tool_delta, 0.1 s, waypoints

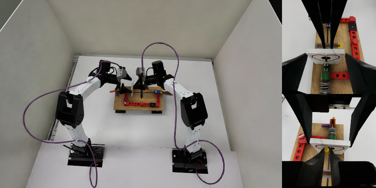R -40 826 492, -96 29 -5, -5 1 100, 10. L -63 816 498, 96 27 -2, -2 0 -100, 85. Camera 984, 0 88 47, 100 0 0

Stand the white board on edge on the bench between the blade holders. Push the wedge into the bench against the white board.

R500500502500500500490 L499500500500500500489
